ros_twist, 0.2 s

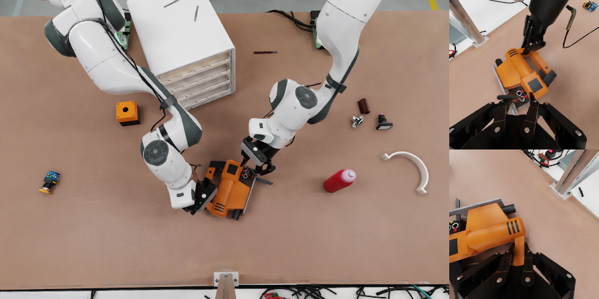R 724 -60 47, 23 30 -93, 79 -61 0, 25. L 613 93 93, 31 -39 -87, -78 -63 1, 45. Camera 868 15 1010, -34 -1 -94, 1 100 -1

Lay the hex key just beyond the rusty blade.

right_twist: {linear: {x: 0.000, y: 0.000, z: 0.000}, angular: {x: 0.00, y: 0.00, z: 0.00}}
right_gripper: {position: 0.000}
left_twist: {linear: {x: 0.000, y: 0.000, z: 0.000}, angular: {x: 0.00, y: 0.00, z: 0.00}}
left_gripper: {position: 0.045}
